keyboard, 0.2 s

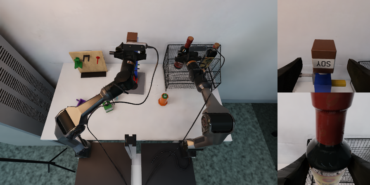R 279 660 604, -4 36 93, 100 -1 4, 62. L -23 527 518, 7 18 98, 100 1 -7, 80. Camera 965, 2 89 46, 100 -2 0

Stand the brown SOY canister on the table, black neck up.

R> f27 w2 x14
